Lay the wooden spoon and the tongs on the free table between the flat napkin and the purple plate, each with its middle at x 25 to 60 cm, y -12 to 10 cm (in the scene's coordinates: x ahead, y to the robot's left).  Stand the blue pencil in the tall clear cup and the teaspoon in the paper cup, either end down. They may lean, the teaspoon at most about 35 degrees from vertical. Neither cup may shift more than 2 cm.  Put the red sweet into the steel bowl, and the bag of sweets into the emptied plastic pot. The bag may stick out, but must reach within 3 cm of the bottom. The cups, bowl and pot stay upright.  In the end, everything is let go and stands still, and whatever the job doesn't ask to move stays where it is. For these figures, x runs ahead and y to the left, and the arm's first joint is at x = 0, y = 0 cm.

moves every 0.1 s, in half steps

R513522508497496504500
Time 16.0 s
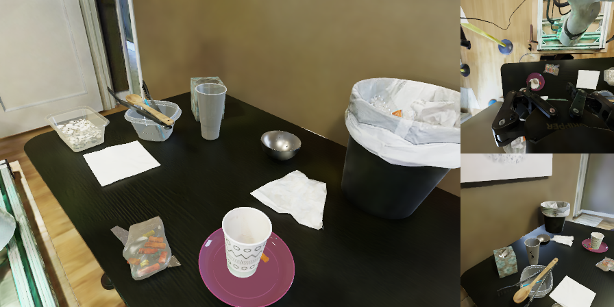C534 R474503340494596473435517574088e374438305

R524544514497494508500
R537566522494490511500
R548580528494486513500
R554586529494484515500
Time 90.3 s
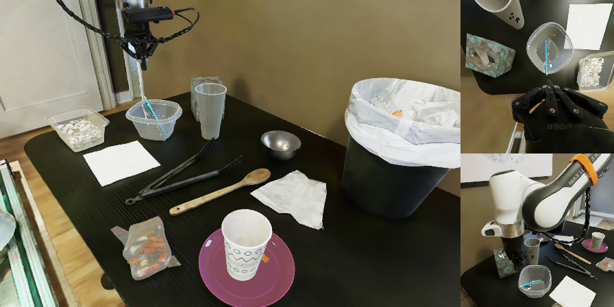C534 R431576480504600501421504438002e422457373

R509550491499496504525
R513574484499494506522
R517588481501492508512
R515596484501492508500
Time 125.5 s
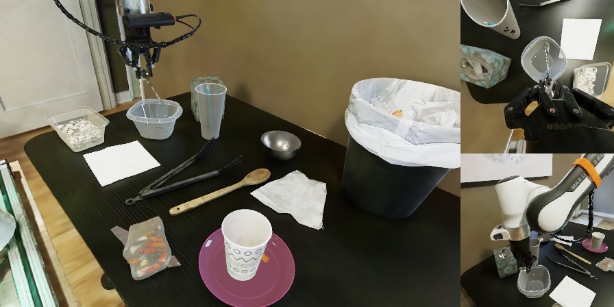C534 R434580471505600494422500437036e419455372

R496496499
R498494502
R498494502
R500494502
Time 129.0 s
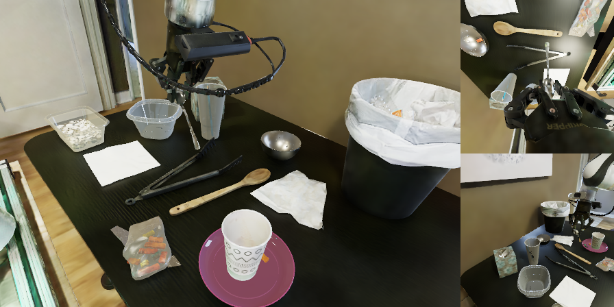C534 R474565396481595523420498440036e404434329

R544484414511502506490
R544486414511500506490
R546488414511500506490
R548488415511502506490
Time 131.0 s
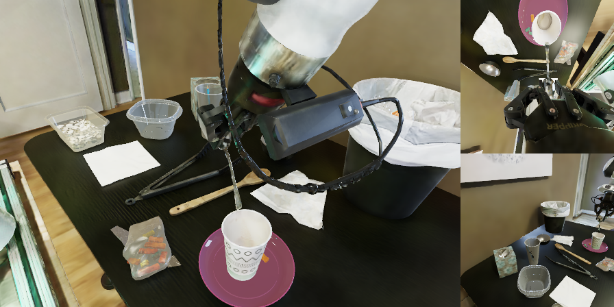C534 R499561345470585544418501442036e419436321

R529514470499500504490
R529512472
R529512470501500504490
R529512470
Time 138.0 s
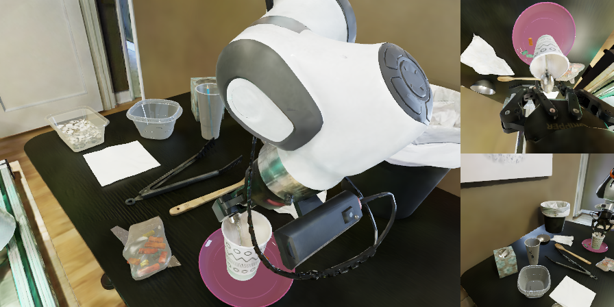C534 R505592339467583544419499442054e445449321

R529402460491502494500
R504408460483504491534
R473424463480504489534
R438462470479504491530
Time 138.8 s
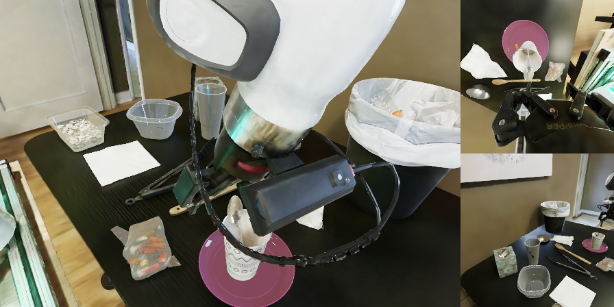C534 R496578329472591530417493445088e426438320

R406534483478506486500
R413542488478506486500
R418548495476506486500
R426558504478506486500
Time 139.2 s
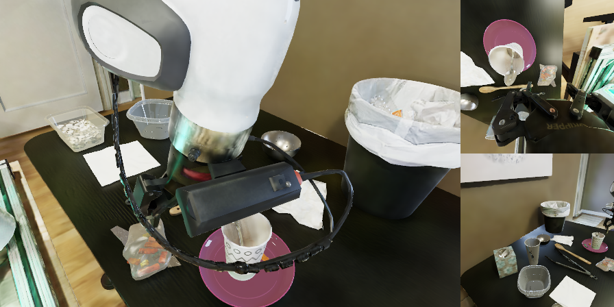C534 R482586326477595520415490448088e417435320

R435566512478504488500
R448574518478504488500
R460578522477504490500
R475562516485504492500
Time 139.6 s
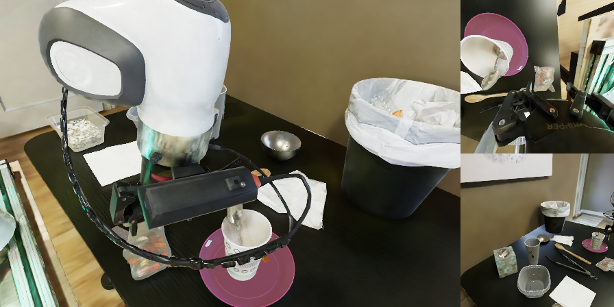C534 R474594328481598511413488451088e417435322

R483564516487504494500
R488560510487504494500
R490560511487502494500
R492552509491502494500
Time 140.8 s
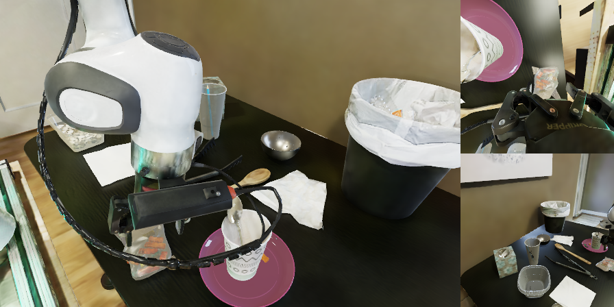C534 R469608333484599500412486455088e431441329

R498520498
R503514496
R505512495
R507510493
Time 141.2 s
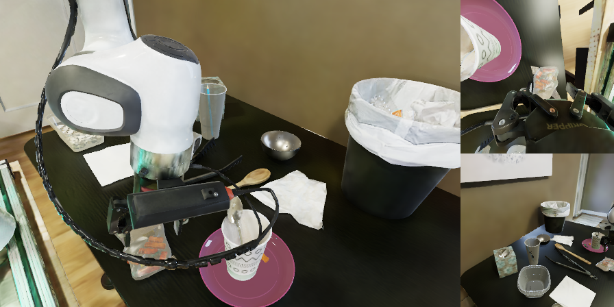C534 R468610334484599499412485455088e433442330

R507510493
R505510495
R503508496
R502504500
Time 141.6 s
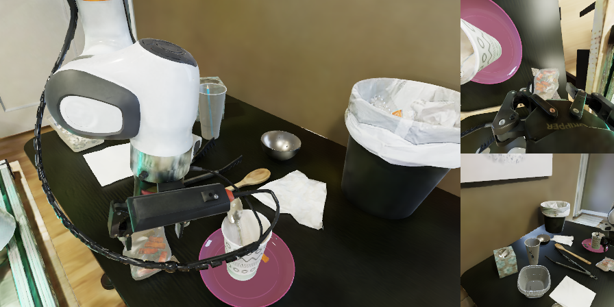C534 R469611333485599498412486455088e434442330

hold
hold
hold
hold
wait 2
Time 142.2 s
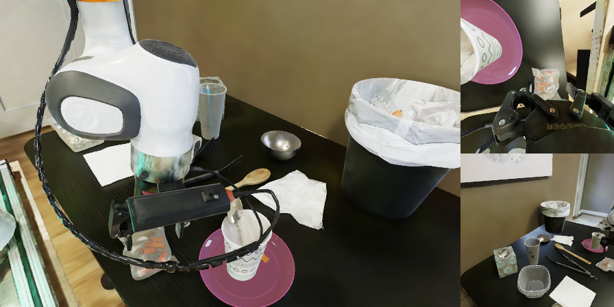C534 R469611333485599498412486455088e435443331

hold
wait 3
R492520499502500490500
R486540498503500480500
R482542497503500480500
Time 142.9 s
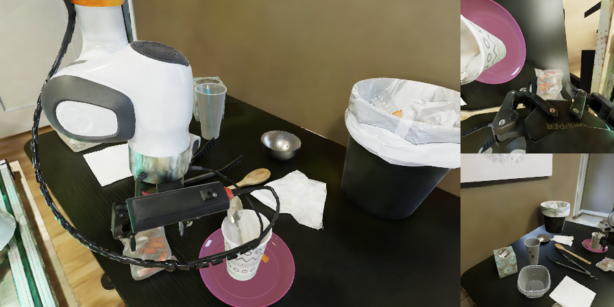C534 R470613334491600499411492456088e437444331

R471550491503500484500
R476550488502498488500
R482544489504498490500
R485542492503496494500
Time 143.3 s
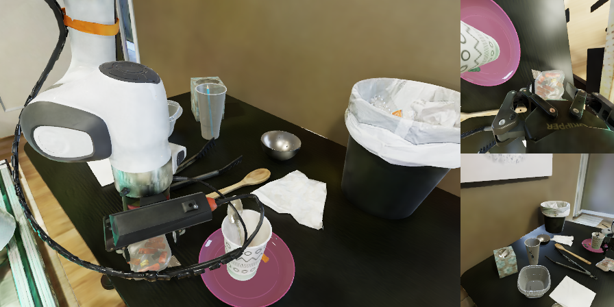C534 R467619333498600500410498457088e446450330

R487536494
R490532496
R496526499
R500524500
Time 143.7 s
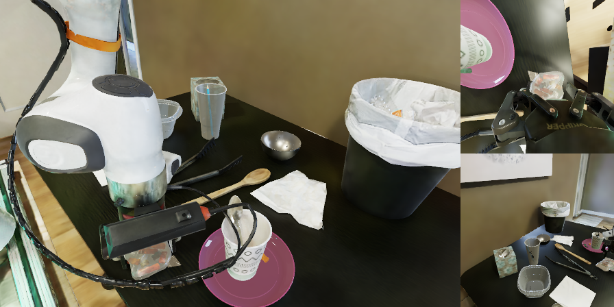C534 R466623332498600500410498457088e451454329

R500524500
R498526498
R498522498
R498518498
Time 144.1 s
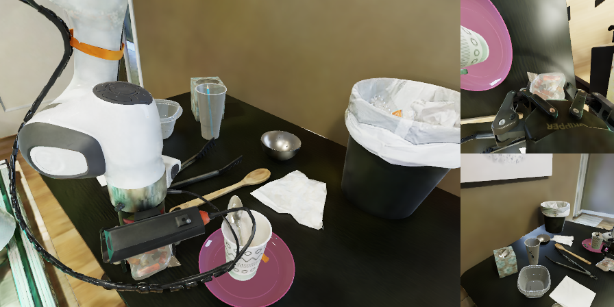C534 R465625332498600500410498457088e454456329

R500512500
R502508500
R502506500
R502504500
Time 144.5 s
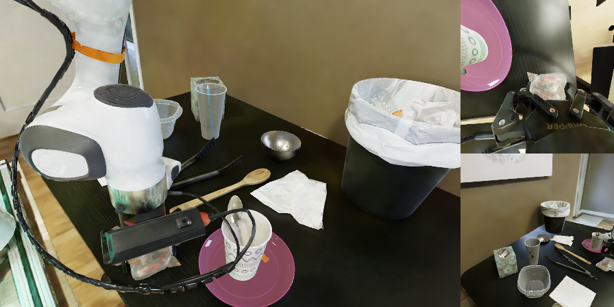C534 R466626333498600500410499456088e455457329

R500504498
R498504498
hold
hold
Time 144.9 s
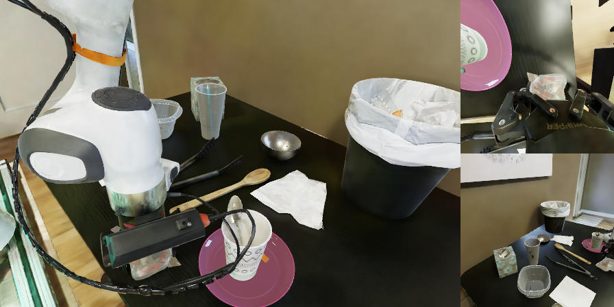C534 R465626332499600501411499455088e456458328

hold
hold
hold
hold
R500498498498502500460
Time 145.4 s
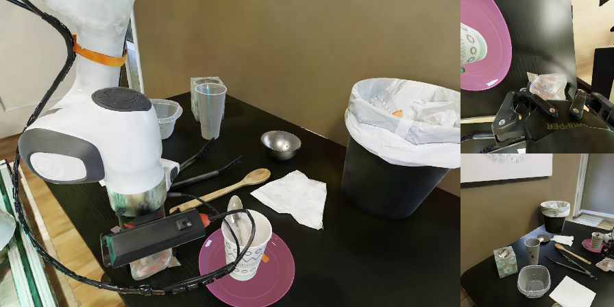C534 R465626332499600501411499455088e456458328

R500498498498502500460
R500498500498500500460
R500498502500500500460
R500498502500500500460
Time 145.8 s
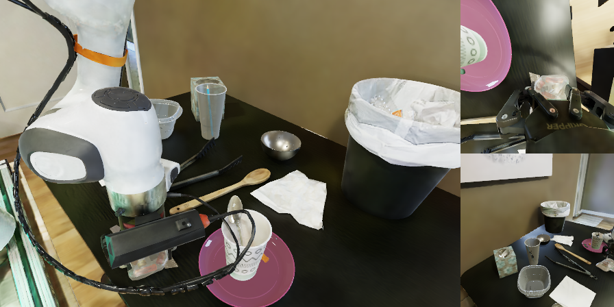C534 R465626332499600501411499455071e456458328

R500498502500500500460
R500498502500500500460
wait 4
R500484500
R502470500499500504490
R506448499498500510490
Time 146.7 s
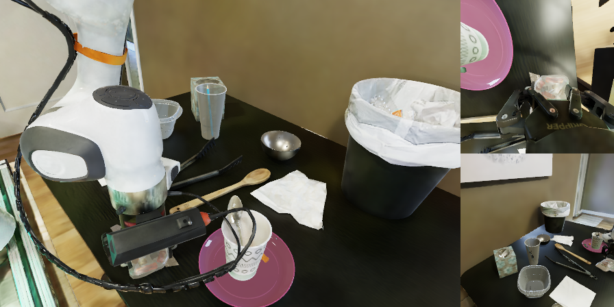C534 R466626333498600501411499455071e454457329

R509426497498500514490
R516408499497500516490
R522398503498500514490
R522392512498500512490
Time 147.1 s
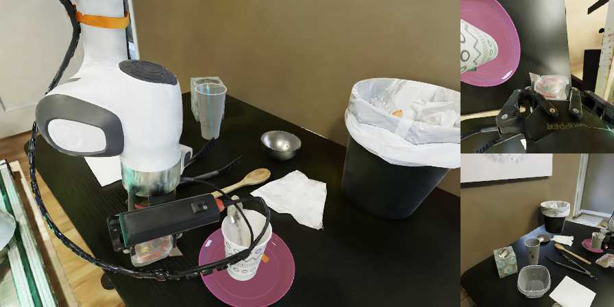C534 R468616333491600499411491454071e441447331

R521392518498502510490
R519400523501502508490
R515410521501504508490
R509436509499504506490
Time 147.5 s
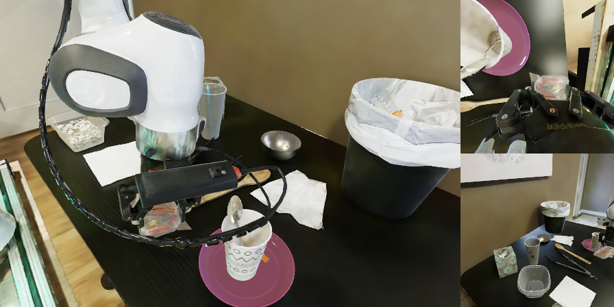C534 R472603338487599499412488454071e426439330

R503460496
R500480490
R496492487
R494496487
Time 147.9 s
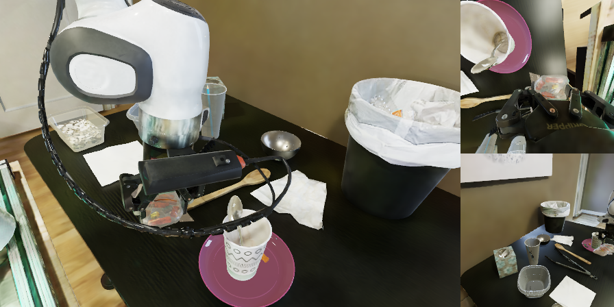C534 R472600338486599499412487454071e422437328

R496496489
R498496489
R499496494
R500496498
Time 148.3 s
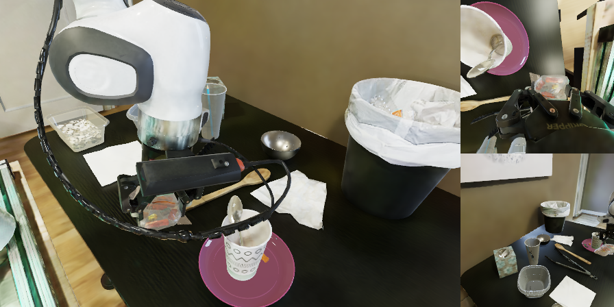C534 R472600337485599498412486455071e421437328

hold
hold
hold
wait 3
R498492524498502498490
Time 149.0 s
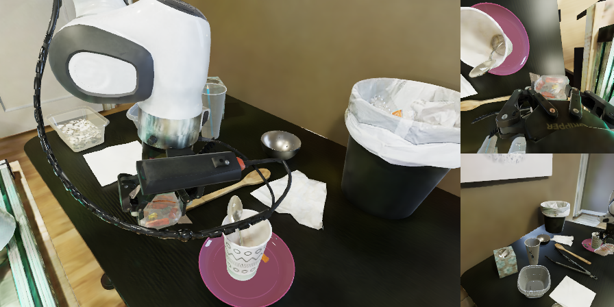C534 R472599337485599498412486456071e421437327

R499482546495506495490
R496474572493510495490
R496466590491512492490
R495464596491512492490
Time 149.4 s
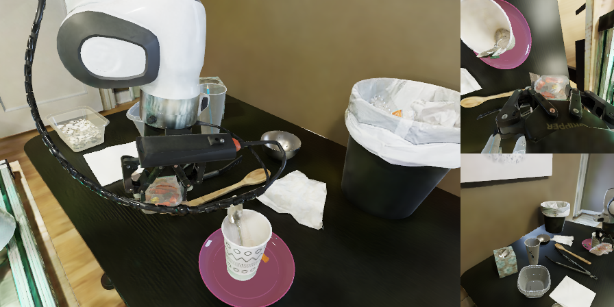C534 R471596346488599495409487460071e417436328

R495462594489512492490
R495464592489514492490
R496468590489514492490
R493470592489514494490
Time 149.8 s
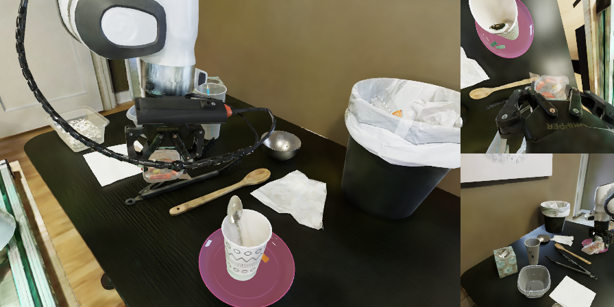C534 R470591360491599490406488467071e413435329

R491474592489514494490
R489476593489512494490
R487478595489512494490
R485482595489512494490
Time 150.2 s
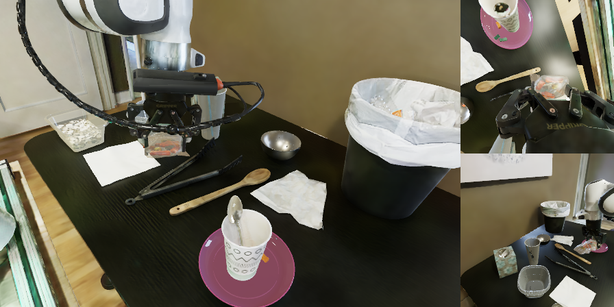C534 R468586373494599485404490474071e411435332

R482484596486512496490
R480490598486512496490
R478496600486512498490
R476504601486512498490
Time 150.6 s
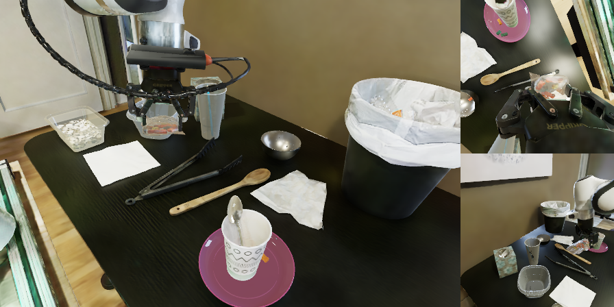C534 R465581385497598479402492480071e410435335

R474508601486514498490
R471512603486514500490
R469514602486512500490
R467516604486512500490
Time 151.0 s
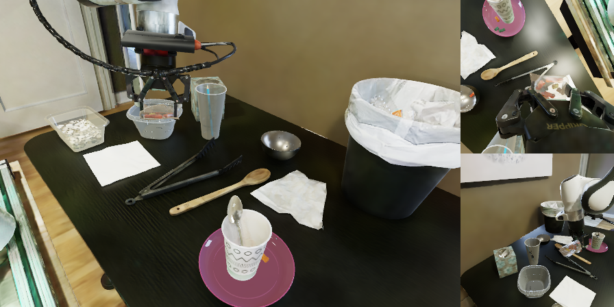C534 R460580398498596473401494487071e412437341

R465516604486512500490
R463518605486512500490
R463520605486512500490
R460520607486512502490
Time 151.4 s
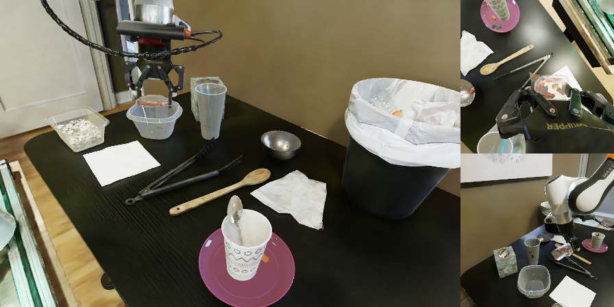C534 R455578411498595467400496494071e415440349

R460522607486512502490
R459522607486512502490
R459524607486512502490
R457524606486512502490
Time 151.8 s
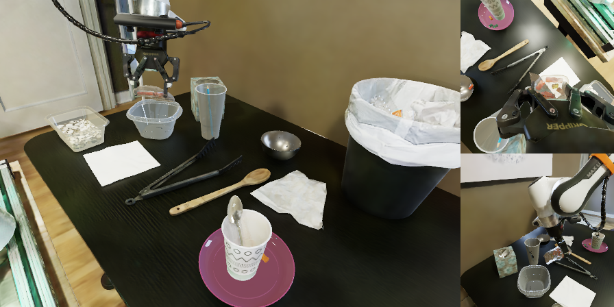C534 R450577423498592462400498501071e418445358

R456526608486512502490
R456532608486512502490
R456542608486510502490
R459562603488510502490
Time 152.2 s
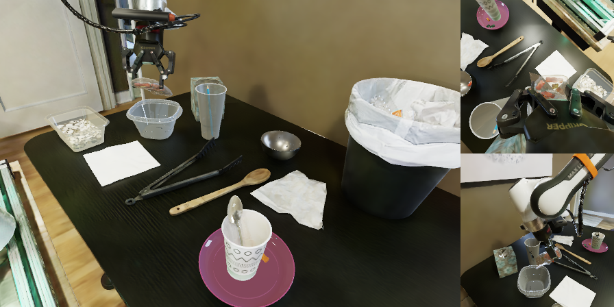C534 R445577436497590456400500506071e420452368

R462580595489510504490
R471600578491508505490
R480614564491506505490
R486618546493502505490
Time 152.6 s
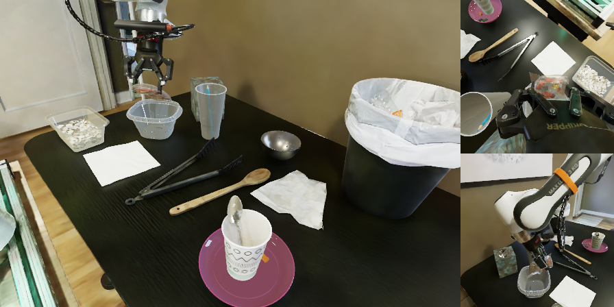C534 R441586446496588454401501510071e422462378

R490610535495502505490
R489598529
R490574527
R490564525
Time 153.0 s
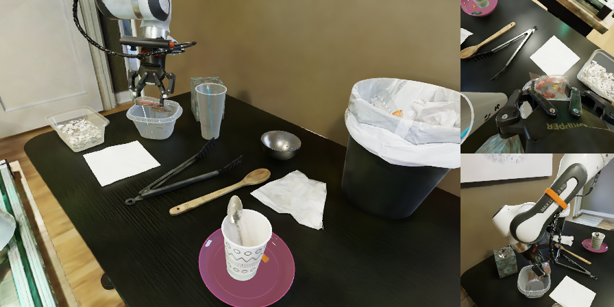C534 R441596447495587451401500511071e424469384

R490560525
R488558522
R489558520
R487556518
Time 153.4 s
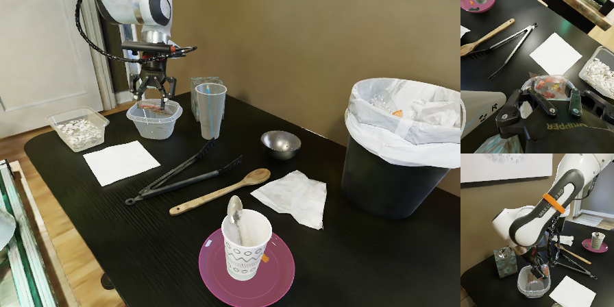C534 R442599448495587451401500511071e424472385

R487554518
R487554518
R487550518
R487548518
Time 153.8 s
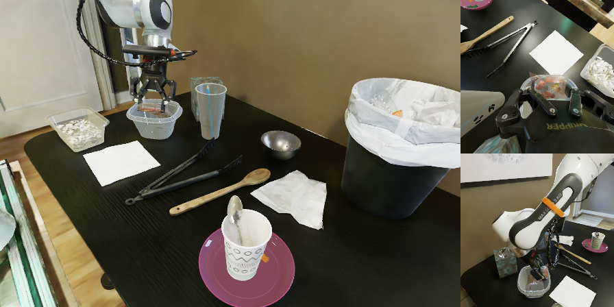C534 R442602449495587451401500511071e424473386

R487546516
R487544516
R488542514
R488540514502498502517
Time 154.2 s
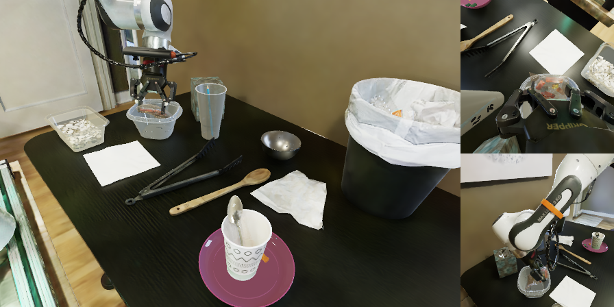C534 R442603449495587451401500511071e425474387

R488538514502498502517
R488538514502498502517
R488536514502498502511
R488534512
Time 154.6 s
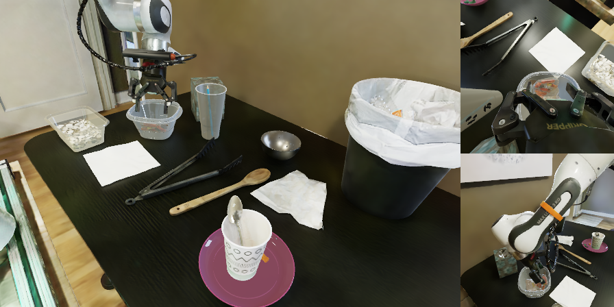C534 R441604450495587451401500510088e424475387

R492526509
R495514505
hold
R500494500
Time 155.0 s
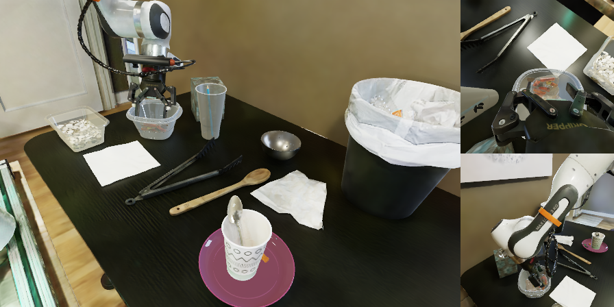C534 R440609451495587451400500510088e424478389

R500492500
R498492498
R499494496
R497494493
R497494493
R497494493
R497494493
R497494493
R497494493
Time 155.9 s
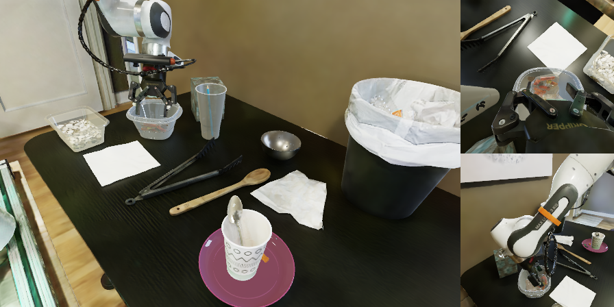C534 R440608451495588452401500510088e424478389

R497496493
R499498492
R499498492
R499498494
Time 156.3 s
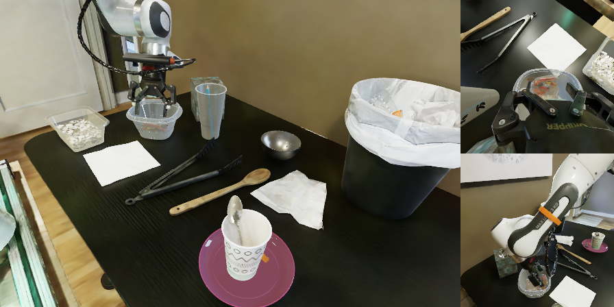C534 R440608451495587452401500510088e424478389

R500500498
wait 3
R502478512
R502456525502502500500
R504420537510502500500
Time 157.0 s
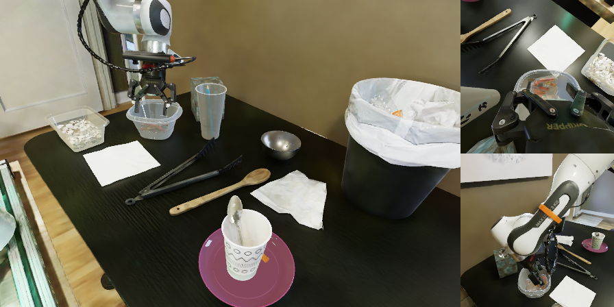C534 R440605451494588452401499510088e424476388

R507394548518500499500
R505376543529500497500
R501372531537500496500
R498386514541500495500
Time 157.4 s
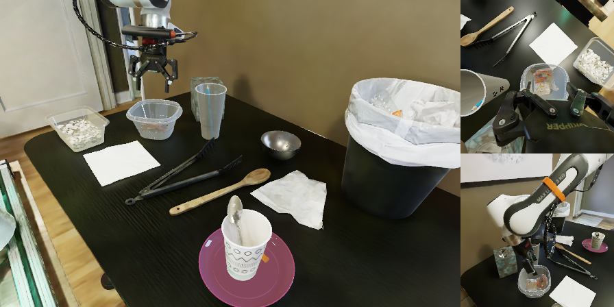C534 R442588459495593465401499511088e422466381

R496400501541500495500
R493436491529500497500
R492468489518500499500
R493494493510498500500
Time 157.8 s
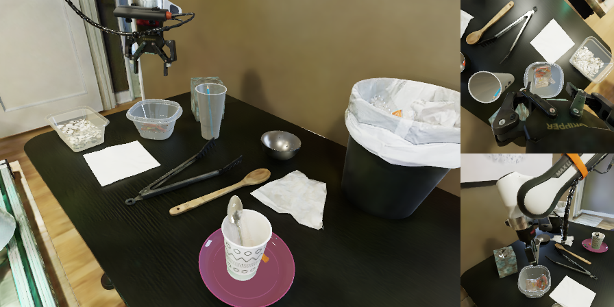C534 R442576458497597477401499511088e419454371

R494508501506498499500
R495512507
R496508512
R498504512
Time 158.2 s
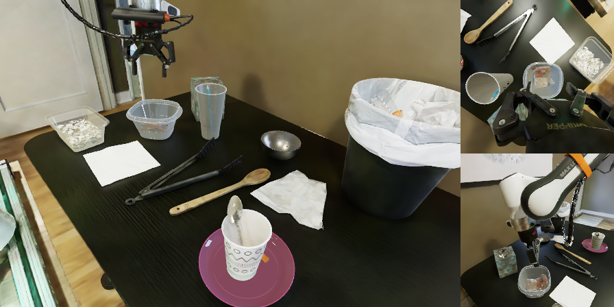C534 R441577458497598479401499510088e418453370

R501502508
R503500507
R504502503
R504502503
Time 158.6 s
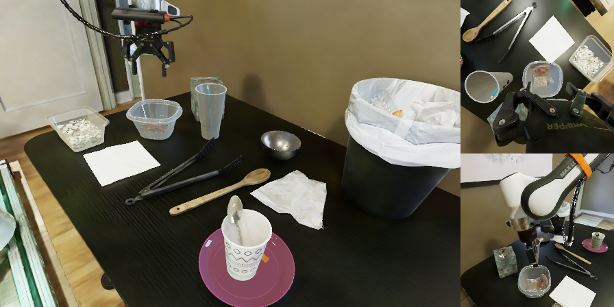C534 R441577458497598480401499510088e419453370

hold
hold
hold
hold
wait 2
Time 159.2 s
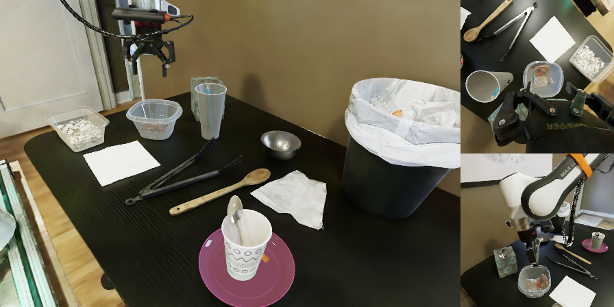C534 R441577458497598480400499510088e419453370

hold
hold
hold
hold
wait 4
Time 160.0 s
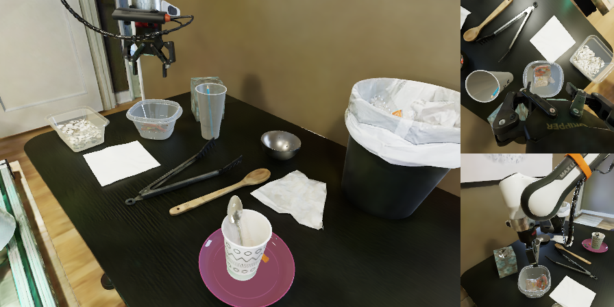C534 R441578459497598480400499510088e419453371

done
